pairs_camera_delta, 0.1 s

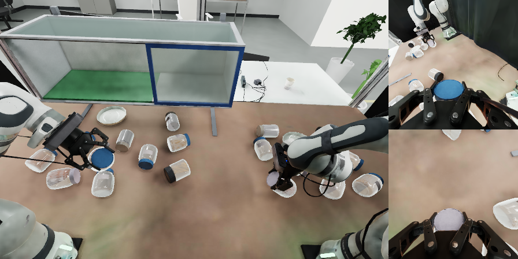R 348 229 821, -33 64 70, 17 -69 71, 72. L -312 108 646, 68 62 39, -43 77 -47, 70. Camera 822, 3 -71 -71

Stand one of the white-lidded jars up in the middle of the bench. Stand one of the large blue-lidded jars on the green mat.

R: position x=-16 y=-19 z=-11 rotation rx=+0.8 ry=-4.8 rz=+4.7 grip=-11 | L: position x=-31 y=-38 z=-5 rotation rx=+2.1 ry=-3.7 rz=-10.4 grip=-13
